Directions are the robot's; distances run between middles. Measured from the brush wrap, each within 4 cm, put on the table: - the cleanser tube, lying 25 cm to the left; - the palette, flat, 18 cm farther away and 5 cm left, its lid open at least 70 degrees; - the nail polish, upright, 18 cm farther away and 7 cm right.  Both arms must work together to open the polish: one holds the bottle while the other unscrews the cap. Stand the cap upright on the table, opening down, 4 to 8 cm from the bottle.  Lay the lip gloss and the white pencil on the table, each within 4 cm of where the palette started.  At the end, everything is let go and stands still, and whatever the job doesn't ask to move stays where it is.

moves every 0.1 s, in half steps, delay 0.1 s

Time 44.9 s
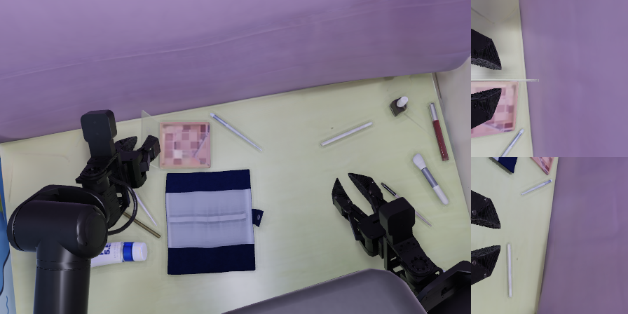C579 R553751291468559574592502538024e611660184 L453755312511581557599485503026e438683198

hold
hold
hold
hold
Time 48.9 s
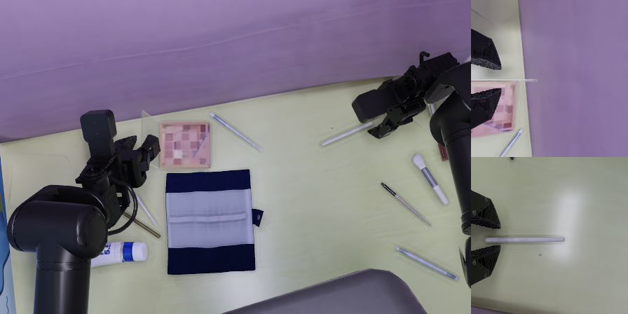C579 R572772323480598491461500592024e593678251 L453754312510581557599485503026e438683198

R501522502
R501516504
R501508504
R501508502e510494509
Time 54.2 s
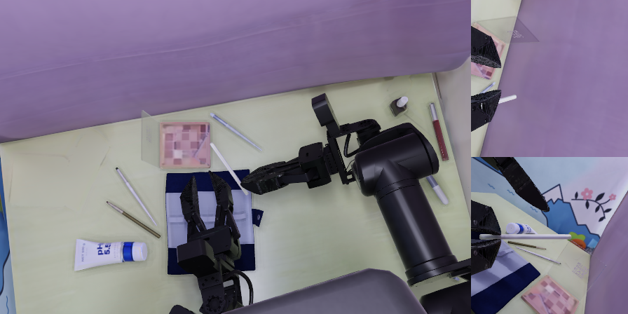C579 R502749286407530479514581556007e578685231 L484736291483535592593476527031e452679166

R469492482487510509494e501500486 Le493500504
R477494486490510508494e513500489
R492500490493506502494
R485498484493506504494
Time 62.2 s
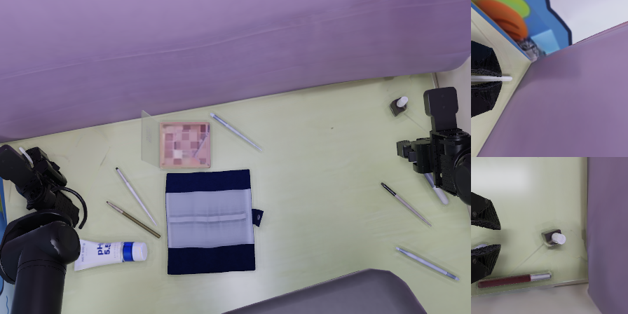C579 R596764311509593535599487510021e602679218 L383776309449567553572500569007e431680207

R545510517503510480500e502500519 L502522507
R549510520503508480500 L503510505500502500515
R565512522502512474500 L503502505500502500515
R547510518503510478500 L504502501500500500513
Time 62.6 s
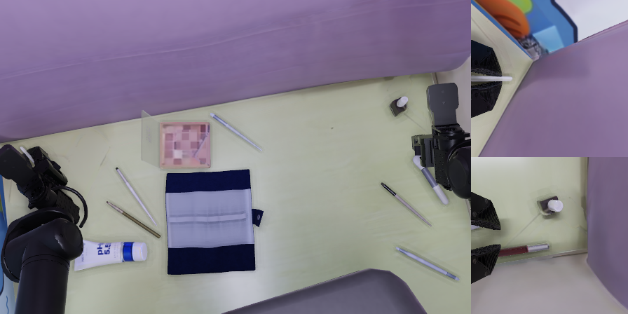C579 R609766315528589536595469501021e601680221 L383779309449567553572500569015e432680208

R514506510502504492500 L512478493500500500506
R500504502 L520454484
L524438479505502503505
Re516494504 L523438475509502506500
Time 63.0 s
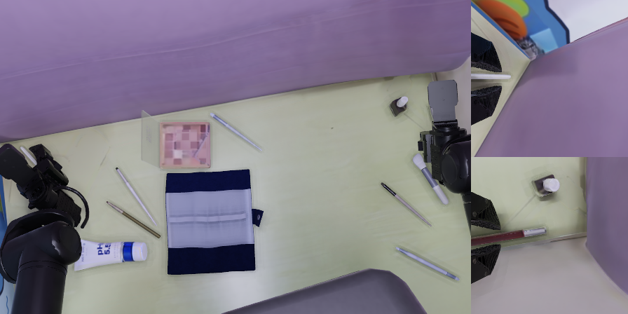C579 R610767317532588536594466499021e600680223 L385770308448566554572500569021e430679202

Re517494504 L527446474507502506500
R506500499 L514470483e505502462
L513474489505500503506e510502469
R497502497 L514472487505500503506
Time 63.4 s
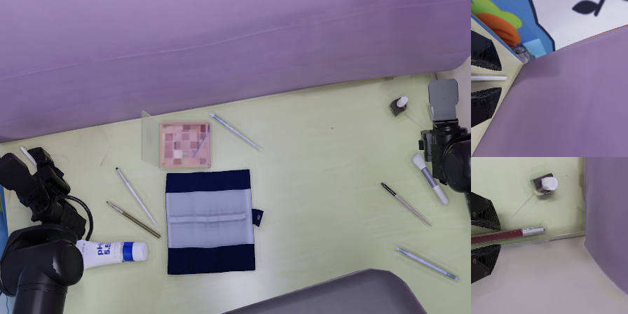C579 R611767317532588536594466499021e601680223 L388762304445562557572500569025e429679192

L516472485505500503500
L509476488
L509482490503500503500
Re516494504 L504484493
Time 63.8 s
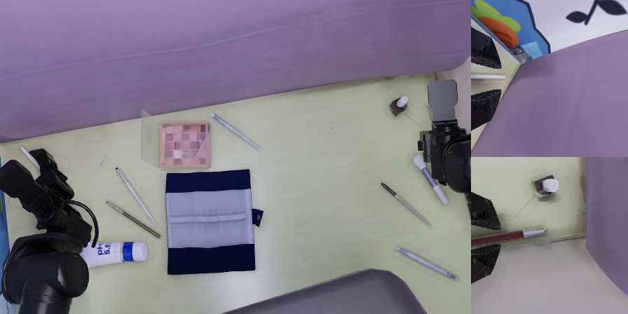C579 R610767317532588536594466499021e602680223 L390757302444559559572500569029e429678188

Re516492504 L506488491
R504498501 L506486493501500502500
L505486495
R496500501 L506488493501502502500
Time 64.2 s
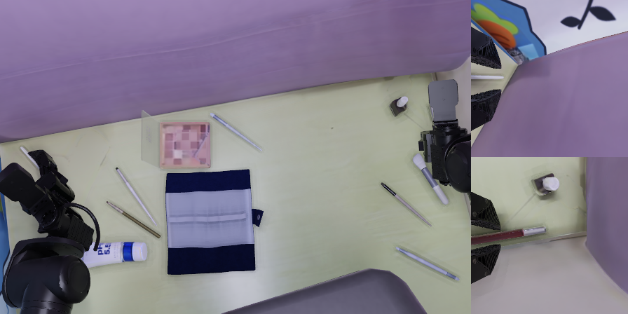C579 R611767317532588536594466500021e603679224 L391755301443557559572500569029e428678186

L503492497
L501498496
hold
hold
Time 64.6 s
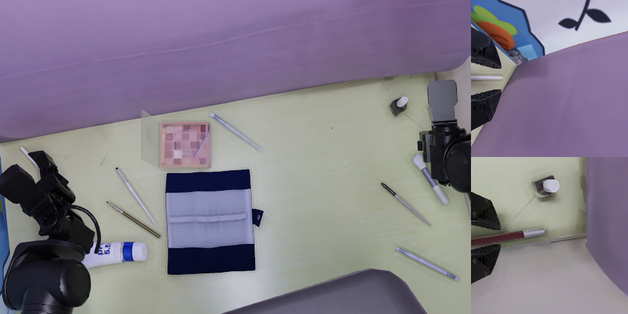C579 R610767317532588536594466499021e603679224 L392754301443557560573500569029e428678185

hold
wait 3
R506516508
R511532513
R515538514500498500500
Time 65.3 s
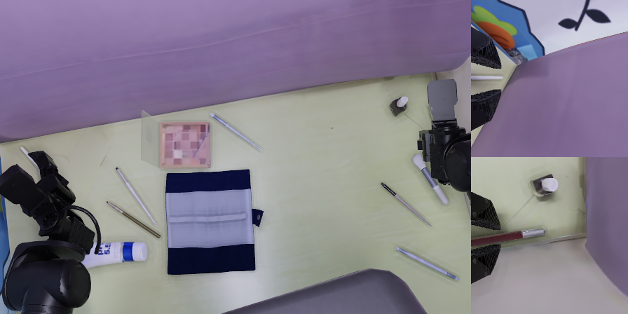C579 R611770318532588536594466499021e604679225 L392754301443557560573500569029e428678185

R511534515
R512524511
R506518508
R506514508
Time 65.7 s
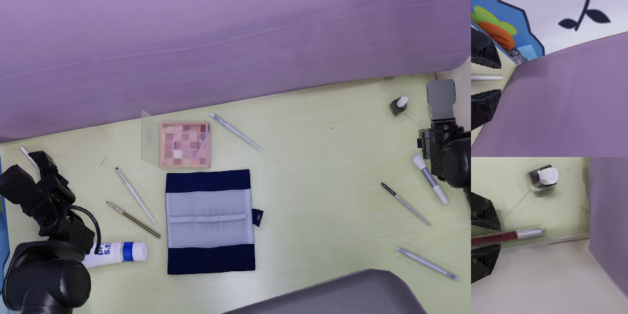C579 R613775320531588536594466500021e604679228 L392753301443557560573500569029e428678185

R505514505
R504514507
R503510505
R501506502499498506500
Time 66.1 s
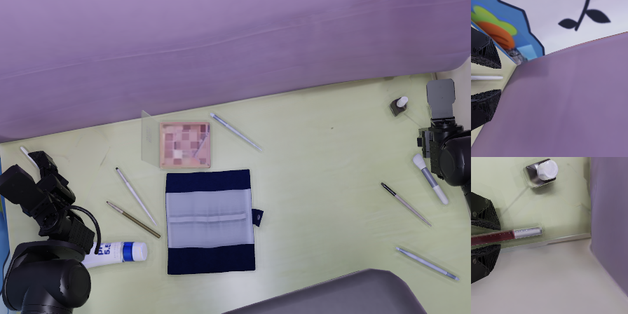C579 R614778321531588536594466500021e604678230 L392753301443557560573500569029e428678185

R500504500499498514500
R499504498500500518495
R499502494500500516495
R498502493500500516494
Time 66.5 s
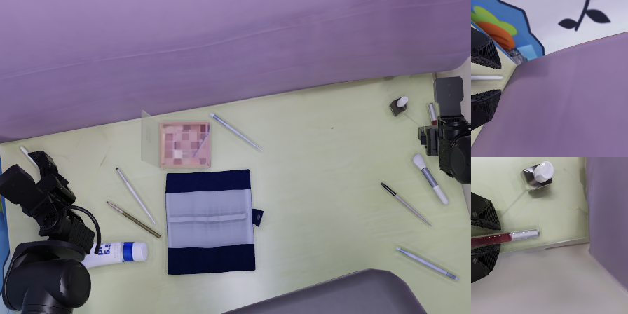C579 R613778322521591537597478501018e607677230 L392753301443557560573500569029e428678185

R493502494498500516500
R497502497500500508500
R502500499
R501502496
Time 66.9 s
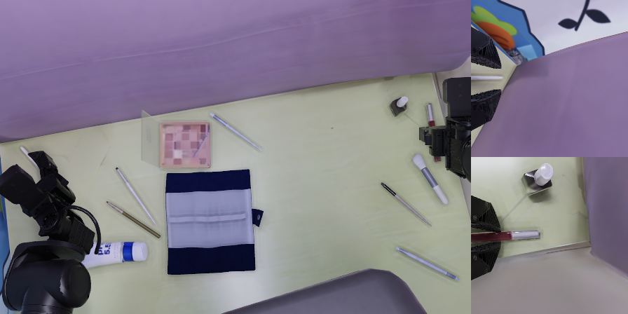C579 R612779321514592537599484501015e609676229 L392753301443557560573500569029e428678185

hold
hold
hold
R500500498500500500485
R500500498498500500485
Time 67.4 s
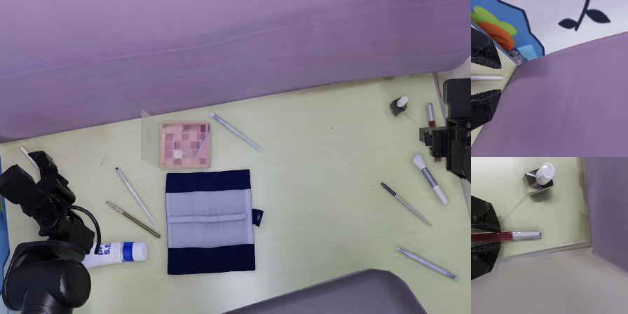C579 R612779321514592537599484501013e609676229 L392753301443557560573500569029e428678185

R500500500498500501487
R500500500500500502487
R500500500500500500488
R497486495 L530494497505506495500
